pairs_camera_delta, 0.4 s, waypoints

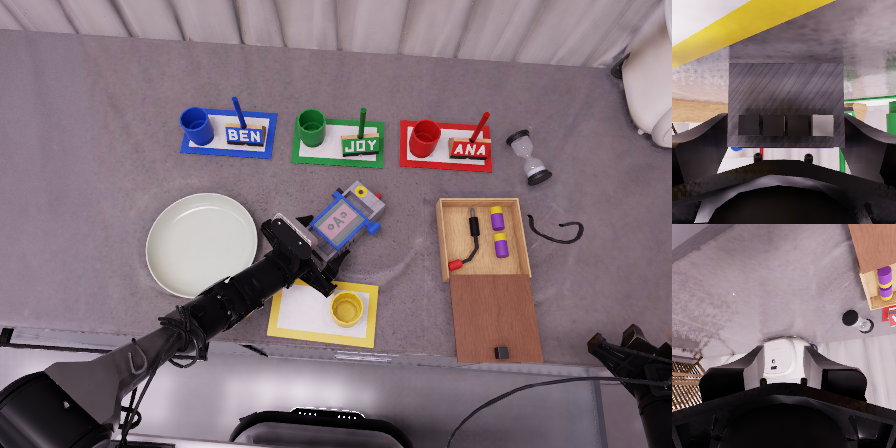R 404 156 557, 40 -37 84, -85 -50 18, 37. L -20 27 759, 62 -40 68, -70 -67 25, 85. Camera 762, 1 -35 -94

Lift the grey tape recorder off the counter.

R: position x=+0 y=+0 z=+0 rotation rx=-0.1 ry=+0.0 rz=+0.0 grip=+1 | L: position x=+0 y=+4 z=+20 rotation rx=-0.9 ry=-0.8 rz=-0.3 grip=+1
